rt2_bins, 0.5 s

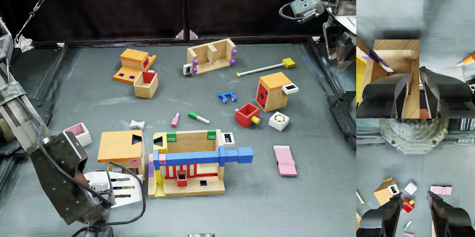R -3 -312 209, 0 0 -100, -100 0 0, 35. L -174 166 46, 70 3 -71, -5 100 -1, 10. Camera -562 8 586, 72 3 -70, 1 -100 -3

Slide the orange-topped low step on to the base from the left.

0 128 128 128 128 128 128 103 125 121 127 130 129 125 255
